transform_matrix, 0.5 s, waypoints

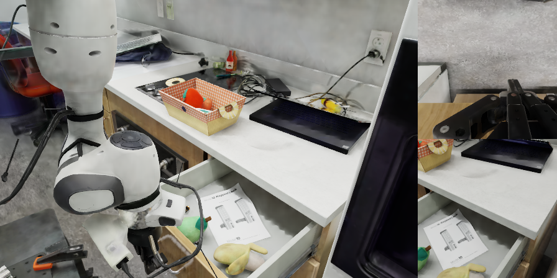R 332 -12 88, 0 0 -100, -8 100 0, 0. Camera 179 -447 695, 51 69 -51, 81 -59 0
matrix: -0.997 -0.078 -0.003 0.332 -0.077 0.997 -0.003 -0.012 0.003 -0.003 -1.000 0.088; gripper: 0.000

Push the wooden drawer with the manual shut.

matrix: -0.997 -0.079 0.001 0.399 -0.079 0.997 -0.004 -0.006 -0.001 -0.004 -1.000 0.088
